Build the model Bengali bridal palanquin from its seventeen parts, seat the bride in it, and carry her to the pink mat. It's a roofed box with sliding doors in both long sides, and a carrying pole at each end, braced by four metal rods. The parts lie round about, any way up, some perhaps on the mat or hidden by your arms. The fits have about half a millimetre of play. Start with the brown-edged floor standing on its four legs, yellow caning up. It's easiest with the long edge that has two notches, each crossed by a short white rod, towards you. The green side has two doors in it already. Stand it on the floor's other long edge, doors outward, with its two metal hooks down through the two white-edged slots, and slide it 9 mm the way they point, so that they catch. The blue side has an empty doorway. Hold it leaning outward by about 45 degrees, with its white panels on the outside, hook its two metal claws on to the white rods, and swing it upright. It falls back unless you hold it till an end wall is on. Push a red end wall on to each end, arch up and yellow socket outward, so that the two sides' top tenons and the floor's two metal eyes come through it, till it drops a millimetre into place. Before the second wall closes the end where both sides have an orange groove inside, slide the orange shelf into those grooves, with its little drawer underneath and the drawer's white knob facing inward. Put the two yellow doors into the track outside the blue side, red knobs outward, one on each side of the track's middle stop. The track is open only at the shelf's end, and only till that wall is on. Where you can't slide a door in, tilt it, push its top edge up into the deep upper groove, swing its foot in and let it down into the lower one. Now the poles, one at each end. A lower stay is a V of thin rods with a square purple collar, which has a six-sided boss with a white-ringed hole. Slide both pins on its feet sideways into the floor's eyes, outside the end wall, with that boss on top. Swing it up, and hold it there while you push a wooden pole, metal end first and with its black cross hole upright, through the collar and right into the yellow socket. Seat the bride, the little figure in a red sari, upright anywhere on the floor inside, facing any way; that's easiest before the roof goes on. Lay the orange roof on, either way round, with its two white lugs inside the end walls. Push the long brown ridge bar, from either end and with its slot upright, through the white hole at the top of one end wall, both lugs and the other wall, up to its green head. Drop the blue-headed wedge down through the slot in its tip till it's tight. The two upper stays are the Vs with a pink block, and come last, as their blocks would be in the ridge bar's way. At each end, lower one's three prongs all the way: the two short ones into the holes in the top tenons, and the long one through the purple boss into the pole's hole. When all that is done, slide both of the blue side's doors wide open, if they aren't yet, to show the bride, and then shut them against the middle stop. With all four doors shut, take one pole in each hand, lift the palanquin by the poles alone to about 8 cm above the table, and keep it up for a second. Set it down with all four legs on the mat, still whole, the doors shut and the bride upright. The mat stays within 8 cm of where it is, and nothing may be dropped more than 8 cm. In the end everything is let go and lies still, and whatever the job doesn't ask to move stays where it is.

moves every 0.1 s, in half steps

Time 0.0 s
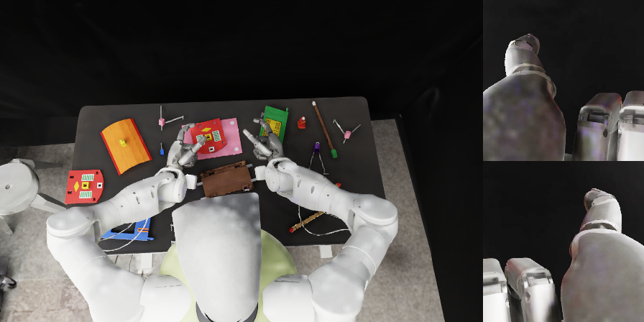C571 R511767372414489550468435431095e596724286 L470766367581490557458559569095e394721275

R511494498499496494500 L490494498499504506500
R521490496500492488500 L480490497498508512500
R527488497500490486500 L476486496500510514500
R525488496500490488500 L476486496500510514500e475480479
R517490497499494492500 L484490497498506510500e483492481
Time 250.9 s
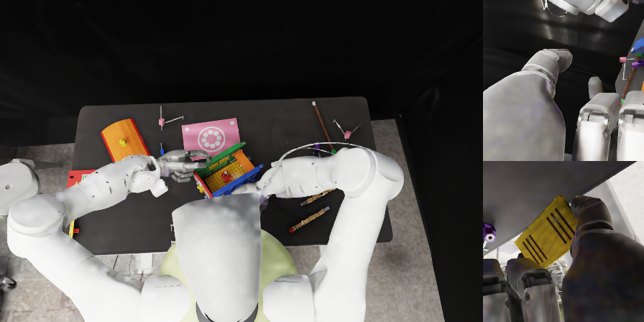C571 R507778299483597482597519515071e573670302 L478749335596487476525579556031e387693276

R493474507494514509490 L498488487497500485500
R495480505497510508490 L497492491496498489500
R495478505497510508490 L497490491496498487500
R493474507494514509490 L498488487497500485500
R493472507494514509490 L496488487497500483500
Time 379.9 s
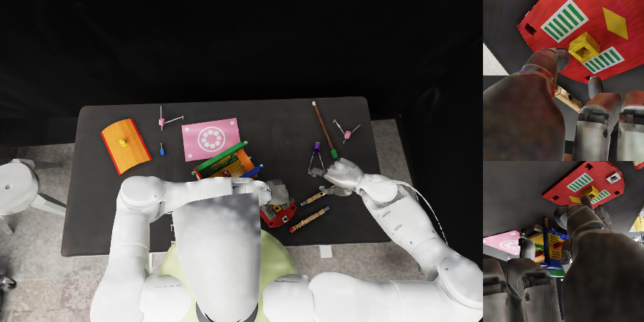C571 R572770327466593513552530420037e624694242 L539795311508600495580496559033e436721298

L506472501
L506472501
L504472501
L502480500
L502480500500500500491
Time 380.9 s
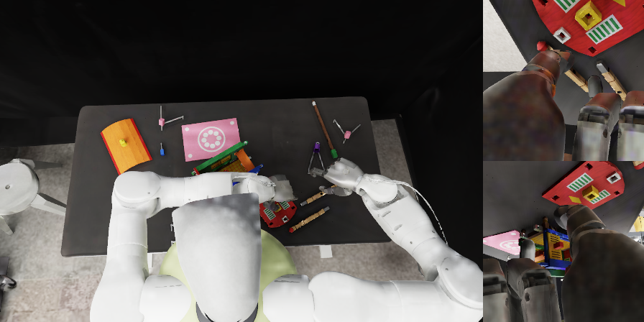C571 R572770327466593513552530420037e624694242 L541780310508600495580496559026e434716300

L500472502
L500476502
L500476502500500500494
L498472502500498498494
L498472502
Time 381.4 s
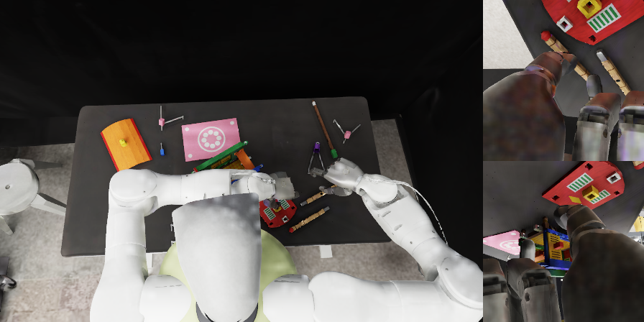C571 R572770327466593513552530420037e624694242 L541774311509599495580496560020e433714301

L498472502
L498472502
L498472502
L498472502
L498476502
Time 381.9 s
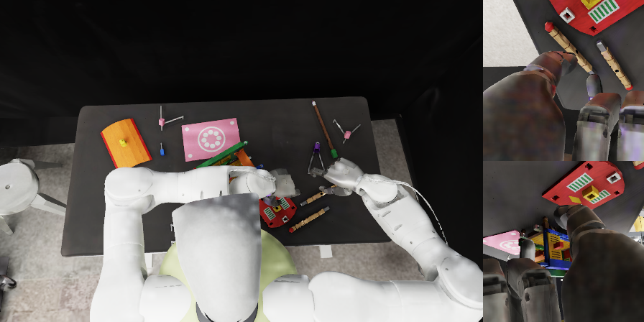C571 R572770327466593513552530420037e624694242 L540766311509599495580496560020e431711301

L493478503498498498500
L487478506499496496500
L484478507499496496500
L485478505497496495500
L483476505497498495500
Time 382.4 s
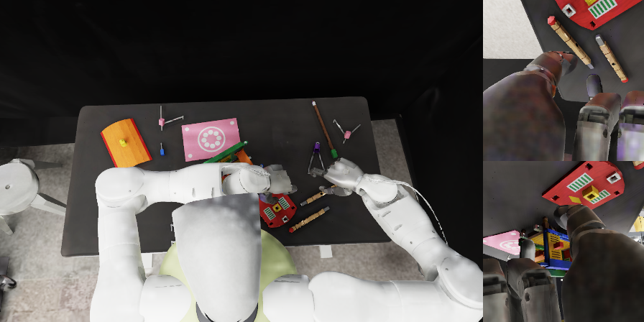C571 R572770327466593513552530420037e624694242 L537760312513599493578494562020e426709301

L483476505499498496500
L485478505499496494500
L489484506
L484488507499496496500
L477488506497494493500
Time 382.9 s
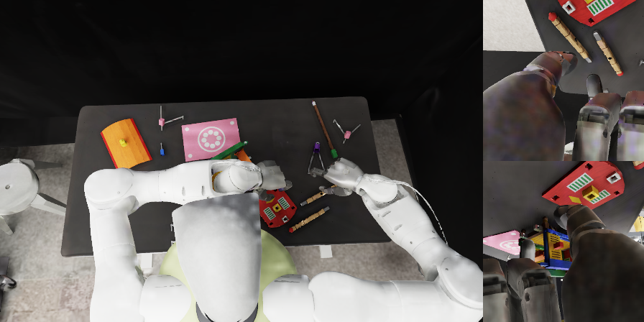C571 R572770327466593513552530420037e624694242 L532755313518598492576491565020e420708299

L474490508495494491500
L474492510495494491500
L474492510497494491500
L474490508497494493500
L474490508497494493500e470492487
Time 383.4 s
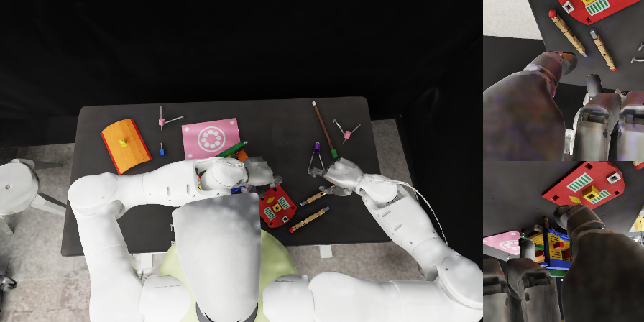C571 R572770327466593513552530420037e624694242 L526753315525596490571488569020e412709295

L485494505497496493500
R492506497496498501500 L483498507497496493500
R485512491491498503500 L477498506497496493500
R481516491491498503500 L474498510497494493500
R481516491491498503500 L474498510497494491500
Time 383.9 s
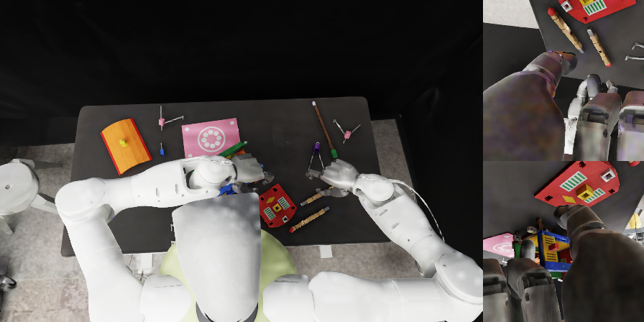C571 R569772326464593508553527419037e624695244 L520752317532594489567486573020e405709291

R481516491491498503500 L472500507497494491500
R483516491491498503500 L472500509497494491500
R483516491489498502500 L474498510495494491500
R489510494494498501500 L485498505497496495500
R489510494496498501500 L485500505499496496500
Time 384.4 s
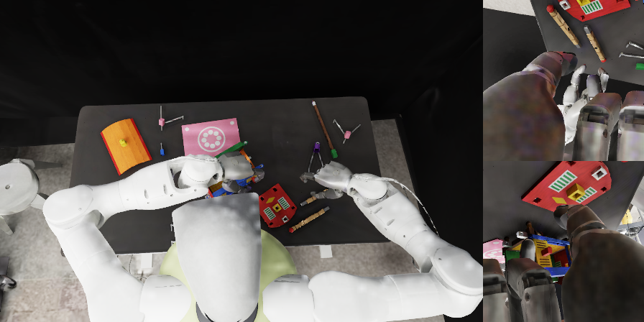C571 R565776324462593501554522419037e624696248 L514752319538592488563484576020e399709286

R485514493493498503500 L477500506499496494500
R483514493491498505500 L472500507499494494500
R483514491489498502500 L472498509499494494500
R483514491491498503500 L472498509497494491500
R483514491491498503500 L474500510497494491500
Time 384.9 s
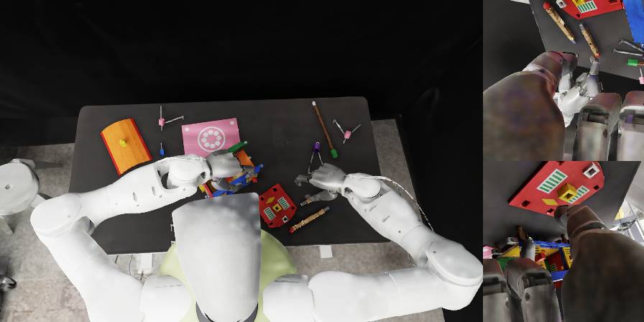C571 R560780322460591493554518418037e623697252 L507751321545589489558481579020e393709280

R483514491491498503500 L474500508499494494500
R485514491493498503500 L477498506499496496500
R485514491493498503500 L476498508499496494500
R483514493491498503500 L474500510499494494500
R483514493491498503500 L472500507499494494500
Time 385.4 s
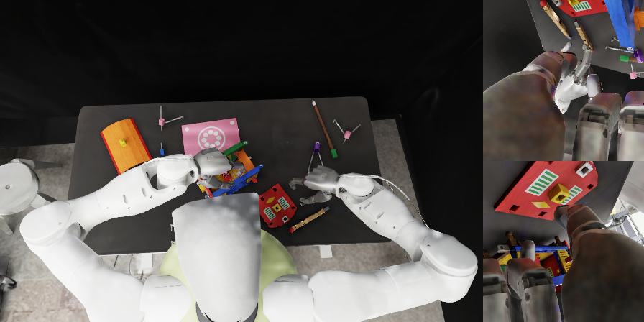C571 R556783320458589486555513418037e622699256 L500751323550586490553479582020e388709275

R483514491491498503500 L474498508501494494500
R483514491491498503500 L474500510501494494500
R483514491491496503500 L472500509499494494500
R483516491491496503500 L472498509499494496500
R485514491491498503500 L477498506501496496500
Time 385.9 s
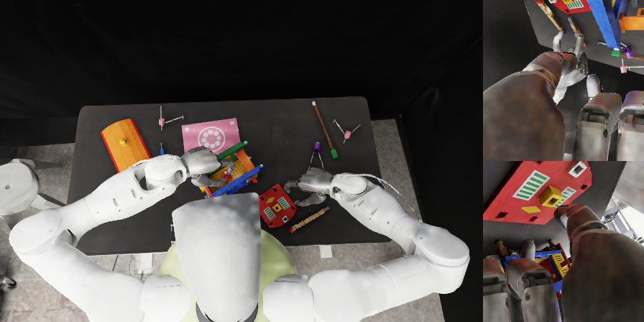C571 R552787317456587478557508418037e620701260 L493751326554584493548476585020e384708270

R485512491491498503500 L477500506501496496500
R483514491491498503500 L474500508501494496500
R481514491491498503500 L474498510501494494500
R483514491491498503500 L474498508501494494500
R483516491491498503500 L472500509503494496500
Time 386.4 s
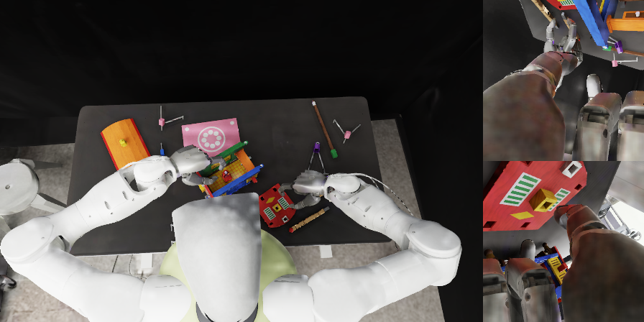C571 R548791315454584471558504419037e618703264 L487750328558581496542474587020e381707265

R483516491491498503500 L472500509503494496500
R483514491491498503500 L472500509501494496500
R485512493491498503500 L479500506501496496500
R492506497 L479500506503496496500
L474500508503494496500
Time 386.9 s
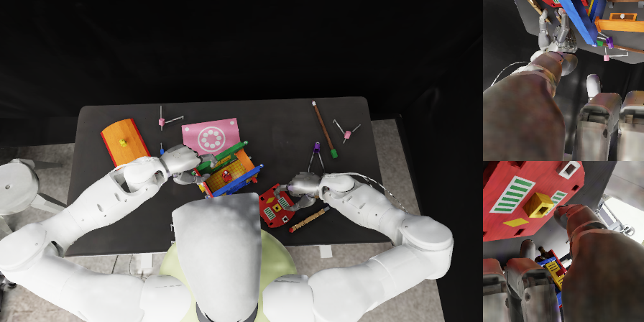C571 R544793314453581465559500420037e617705268 L480750330561579501537471588020e379706260

L472502509503494496500
L472502509503494496500
L472502507503494496500
L472500507503496496500
L472500509502496498500
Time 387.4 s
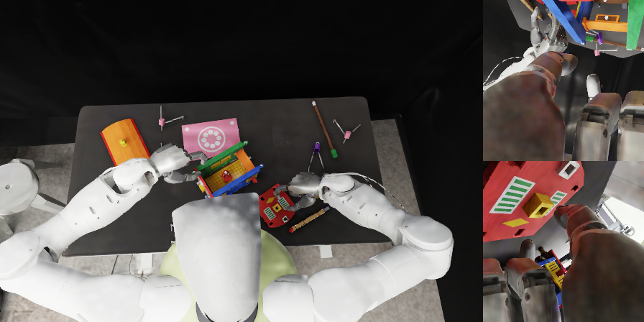C571 R544793314453581465559500420037e617705268 L473751332563577505532468589020e377704256

L478502508502494498500
L481506507503494496500
L477512506
L475514506500496498500
L477514506503494496500
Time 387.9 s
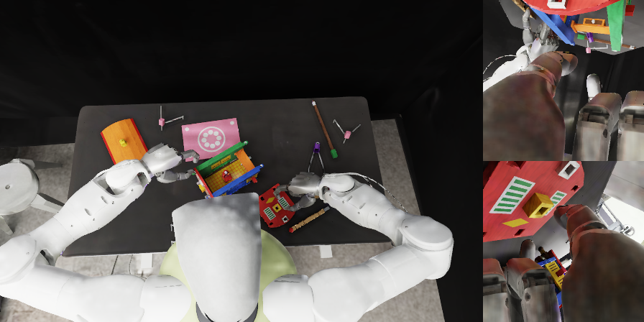C571 R544793314453581465559500420037e617705268 L467753334565576510527465590020e376704253

L477514506503494496500
L476514508502496498500
L476514508502496498500
L483512505
Re499492506 L487518502500498498500
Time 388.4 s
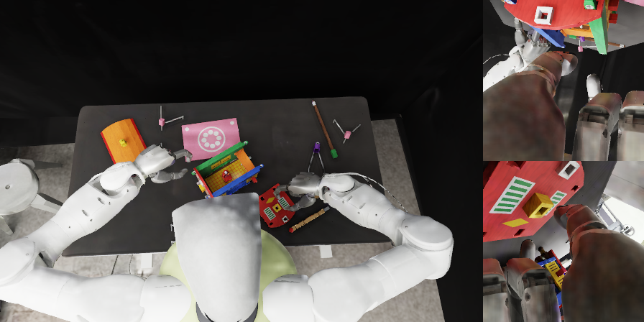C571 R544793314453581465559499420037e617705268 L461756336566574513523463590020e376704252

Re499492508 L491524503
L492528501500498498500
L492526501
L491526503502498498500
L493526503
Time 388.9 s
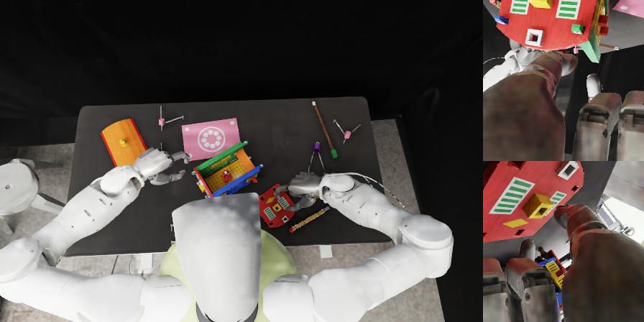C571 R544793314453581465559500420037e616704268 L459763337567573516521462590020e376706252

L494528501
L496522501500498500500
L498522500
L498526500
L500528498
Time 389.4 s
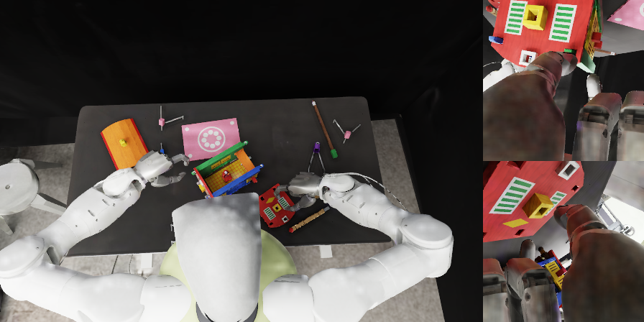C571 R544793314453581465559500420037e616704269 L458770337566573516520462590020e377708254

L502528498
L500530500
L500530500
L502528498
L502524498
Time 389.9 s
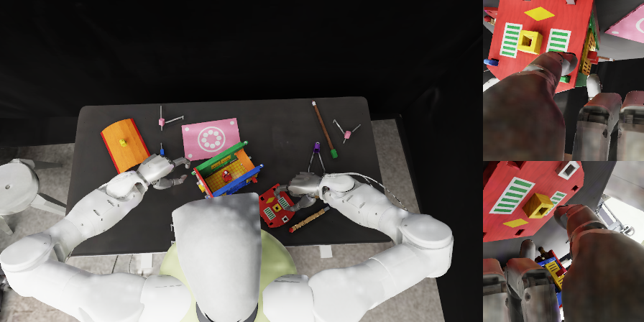C571 R544793314453581465559500420037e616704269 L458777337566573516520462590020e379711256

L502522498
L504520501
L504520501
L504518499
L504516499
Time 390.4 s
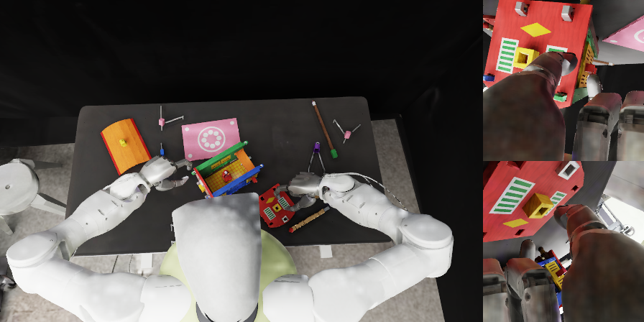C571 R544793314453581465559500420037e616704269 L459782337566573516520462590020e380714258

L502514500
L502514500
L504512499
L504510499
L502510500
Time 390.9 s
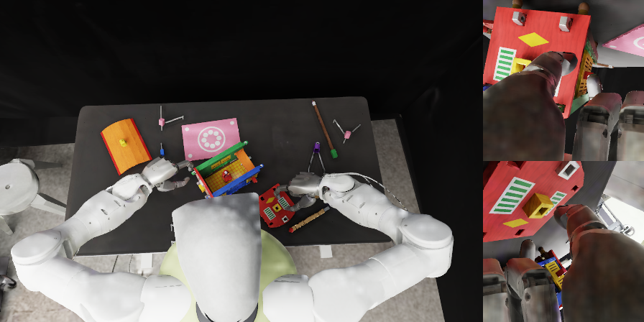C571 R544793314453581465559500420037e616704269 L459785337566573516520462590020e381716259

L502510500
L500506498e503496509
L502502498e501494508
L505498505
L508500503
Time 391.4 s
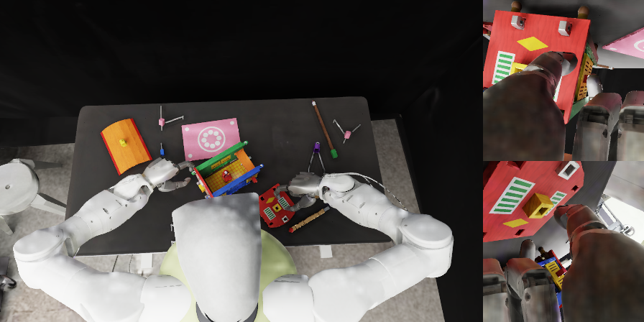C571 R544793314453581465559500420037e616704269 L460786337567573516520462590020e382716261

L508500501
L508500501
L508500501
L506502501
L506502501
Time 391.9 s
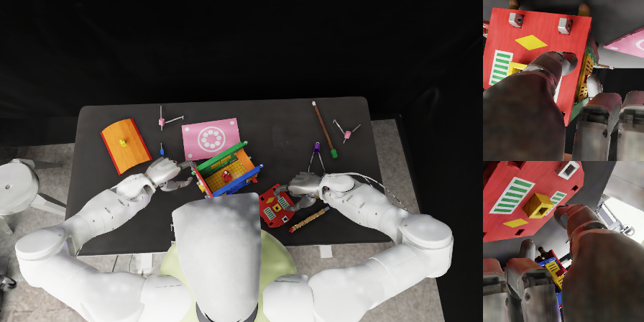C571 R544793314453581465559500420037e616704269 L462787338567573516520462590020e383716261

Re499492508 L508500503
Re499492508 L508500503
L504500501
hold
hold
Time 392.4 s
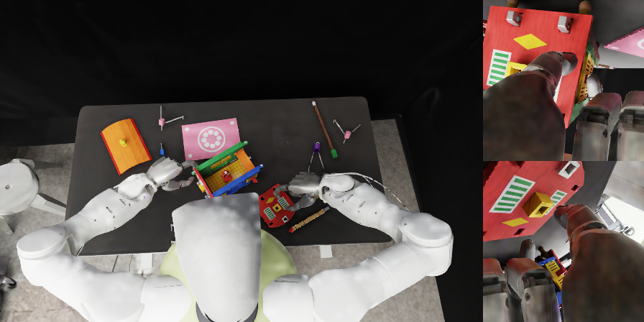C571 R544793314453581465559500420037e616704269 L463787338567573516520462590020e383716262

hold
hold
hold
hold
R498502500
R496504497
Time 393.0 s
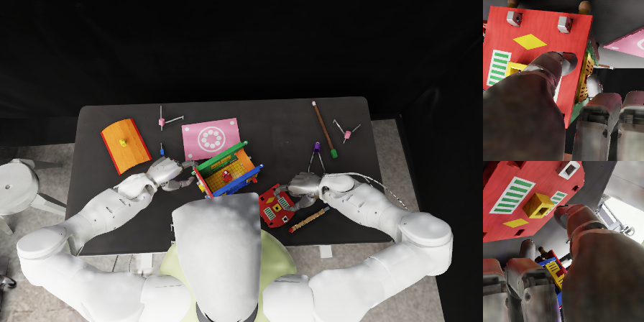C571 R544794314453581465559500420037e616703270 L463787338567573516520462590020e383716262

R496506497
R496508497
R496506497
R496506497
R496506497
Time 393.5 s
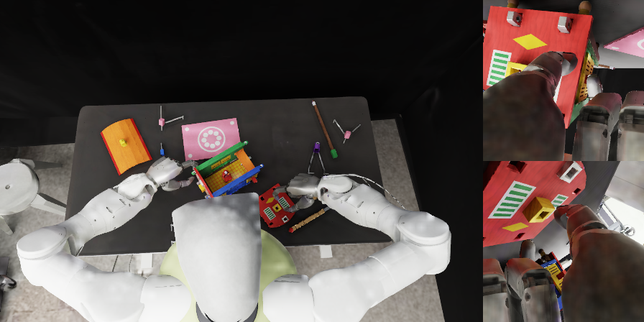C571 R543795313453581465559500420037e615704270 L463787338567573516520462590020e383716262

R496506497
R496506497
R498506498
R498506498
R496506497
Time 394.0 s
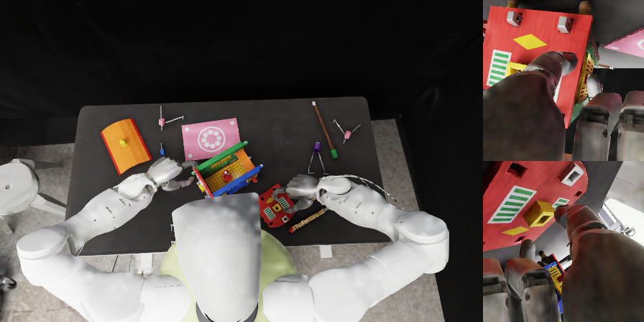C571 R543796313453581465559500419037e615705271 L463787338567573516520462590020e383716262

R496506497
R496506497
R496506497
R497508495
R497508495
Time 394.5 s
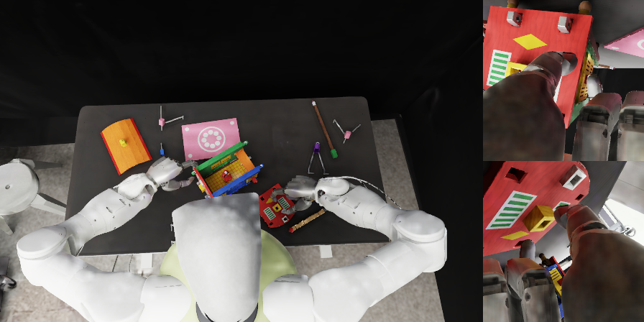C571 R542798312453581465559500419037e614706272 L463787338567573516520462590020e383716262

R496506497
R496506497
R496506497
R496506497
R498506498
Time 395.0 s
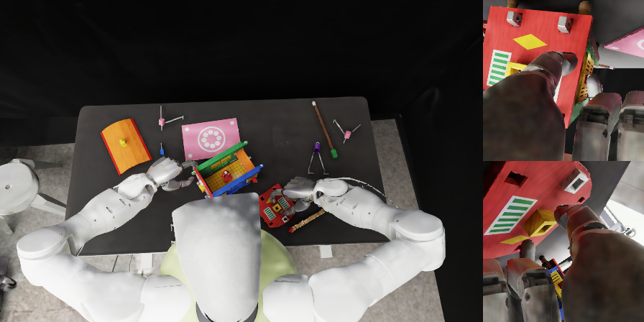C571 R541799311453581465559500419037e614706272 L463787338567573516520462590020e383716262

R498506498
R496506497
R496506497
R496508497
R496508497
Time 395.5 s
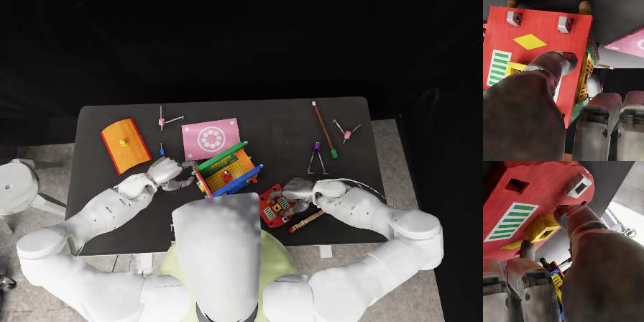C571 R540801311453581465559500419037e613707273 L463787338567573516520462590020e383716262

R496506497
R498502498502500498462
R500502498502500498462
R502502500500500500481
R502500500500500500481
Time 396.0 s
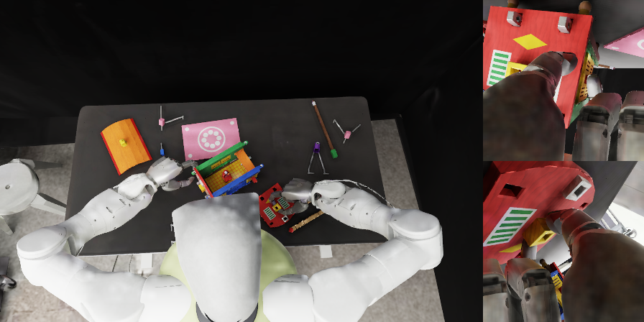C571 R540801310453581466559500419022e613707273 L463787338567573516520462590020e383716262

R500500500500500500481
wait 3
R500488500
R500476500
R500470500
R500470500
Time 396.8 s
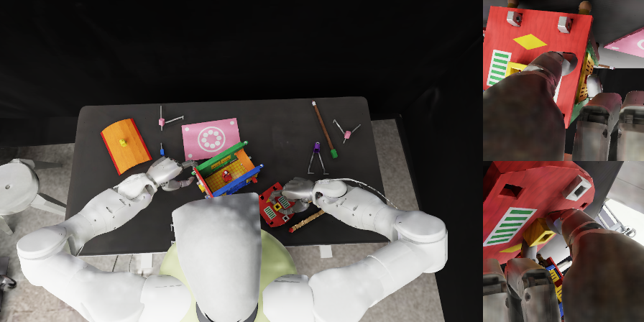C571 R540797310453581465559500419022e615705271 L463787338567573516520462590020e383716262

R502482502
R501482504498502500490
R499474504494504501490
R499472506494504501490
R497472506496504501490
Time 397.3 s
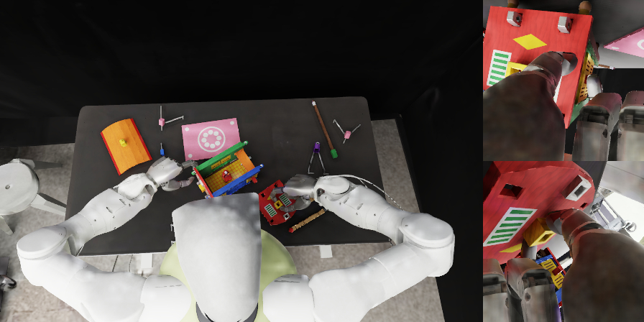C571 R540791311452580464557497418022e617702269 L463787338567573516520462590020e383716262

R497470506495504503490
R499470506493504503490
R499474506494504501490
R499474506494504501490
R499472508494506501490
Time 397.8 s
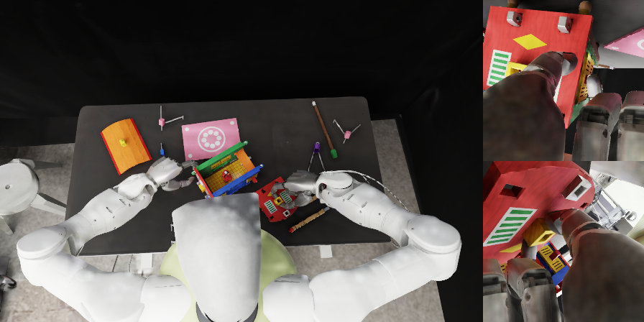C571 R539784313450577462554493416022e618700267 L463787338567573516520462590020e383716262

R499470508494506501490
R499472506494504501490
R497472506493504503490
R497472506493506503490
R499472508494506501490
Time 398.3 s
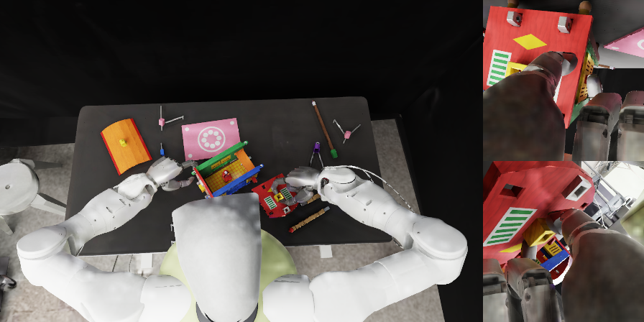C571 R539776315447574460550489414022e619698264 L463787338567573516520462590020e383716262

R499474506494504501490
R499474506494504501490
R499474508493504503490
R497472508491506503490
R497472508491506503490
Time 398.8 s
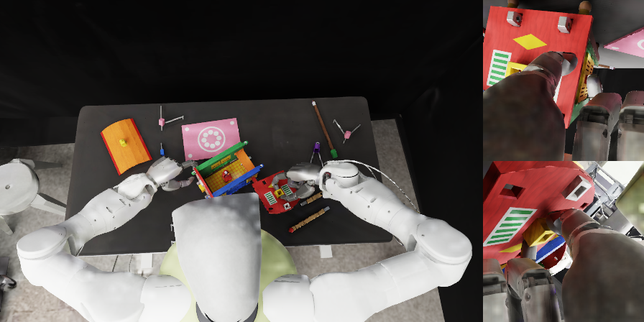C571 R538769317444571457546484413022e620697263 L463787338567573516520462590020e383716262

R499472508491506503490
R499472508492506501490
R497472508494506501490
R497482506
R499482506493504503490
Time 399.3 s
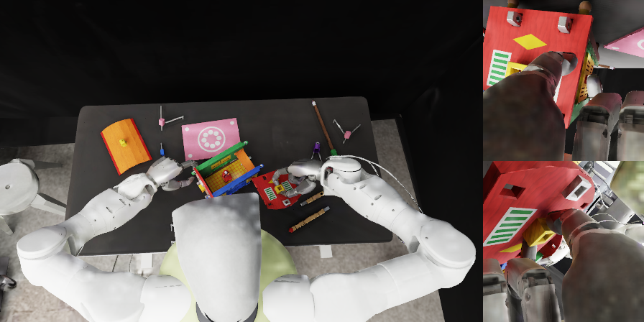C571 R538764318441568456542479412022e620696262 L463787338567573516520462590020e383716262

R498476510489506502490
R498472512487508502490
R496472511487508502490
R496474511489508502490
R497484506493506503490
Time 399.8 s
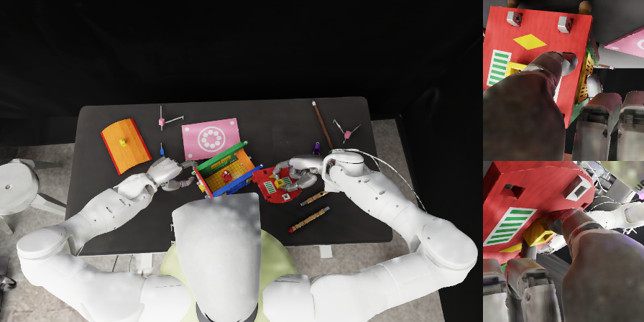C571 R537757321437562454536471411022e620695262 L463787338567573516520462590020e383716262

R497484508491506503490
R498478514485510503490
R495476517483512503490
R496480513487510502490
R495482515485510503490
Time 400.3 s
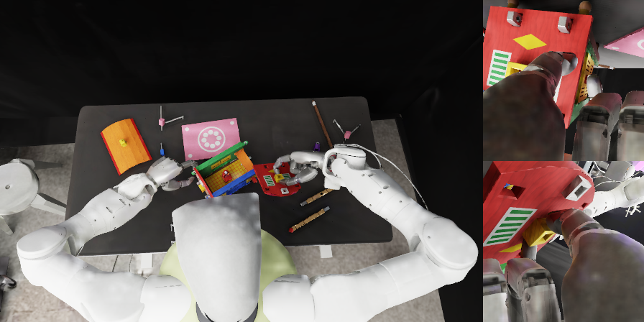C571 R536752325431554453528460413022e620694263 L463787338567573516520462590020e383716262

R495482519479514504490
R495484517481514505490
R495486519481514505490
R494488523477516504490
R493490517483512503490
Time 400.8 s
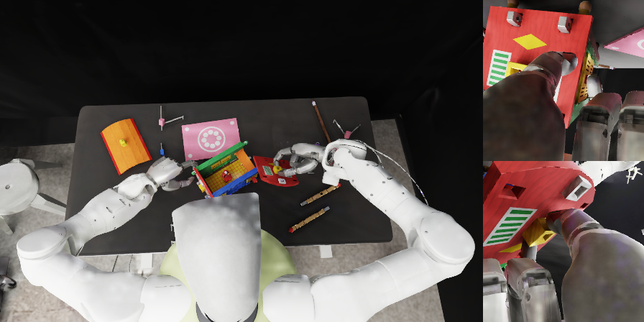C571 R535749330422543454518444419022e618694266 L463787338567573516520462590020e383716262

R493492517483512503490
R494490523477518504490
R495492515483512503490
R495494517483512505490
R494492523477518506490
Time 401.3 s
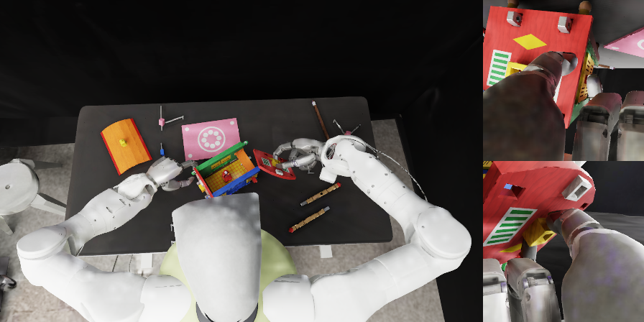C571 R533747335415532458509431429022e617694269 L463787338567573516520462590020e383716262

R495496515483512503490
R495496517483512503490
R493494525477518506490
R495496517483512503490
R495500517483512503490
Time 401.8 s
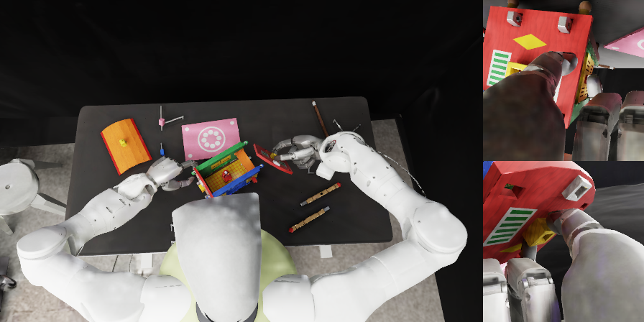C571 R532746341409522465503419441022e615693272 L463787338567573516520462590020e383716262

R492500525477518506490
R495500515483512503490
R495506515485512503490 L502502500
R494510523479516504490 L504502503
R495510517481512503490 L506500503
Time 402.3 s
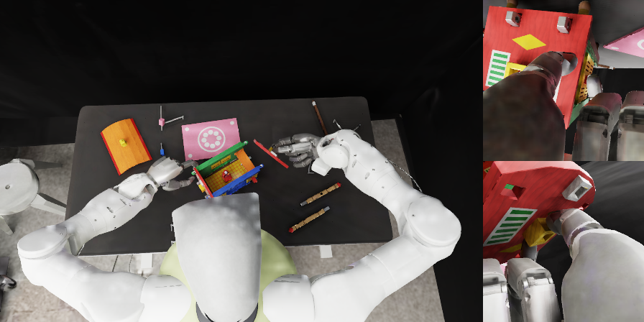C571 R531747346404513474499410457022e613694276 L463787338567573516520462590020e383717262

R496512513485512503490 L504500501
R495518515485512503490 L504500501
R495522517483512503490e486492522 L504502503
R496516513487510502490e486486520 L504502503
R496516511491508503490
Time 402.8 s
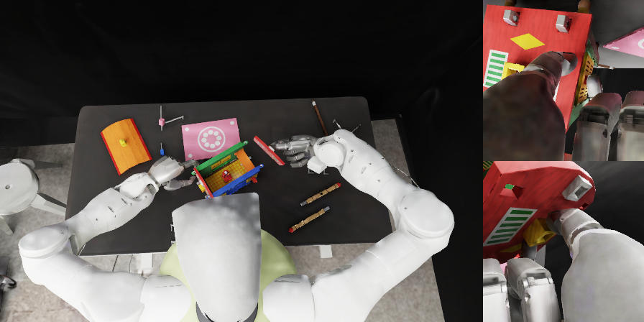C571 R530752350402508483498405469022e611693280 L464787339567573516520462590020e384717263

R496522511489508502490 L504500501
R496526511489508502490
R496524511489508502490 L504500501
R496524511489508502490
R497516508491506503490e487490516
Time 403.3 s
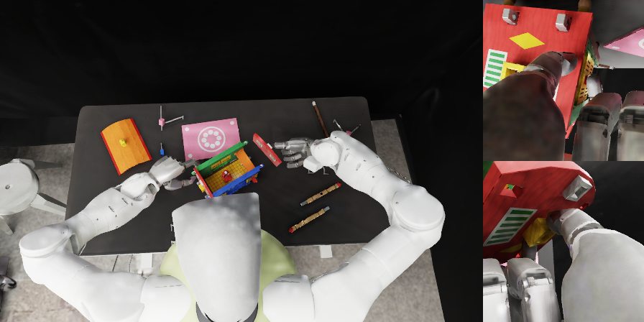C571 R529759352401505489498402479022e608696283 L465787339567573516520462590020e384717263

R497516506494506501490e487488518
R497520508494504501490
R499526508493506503490
R497526508493506503490
R496526509491506503490
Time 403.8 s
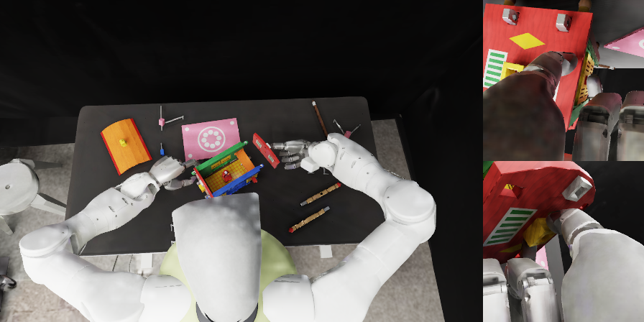C571 R529765354400503494498401486022e605696287 L465787339567573516520462590020e384717263

R497526508491506503490
R497524508494506501490e483500517
R497518508496504501490e483494517
R495516505496504501490
R495522505493504503490
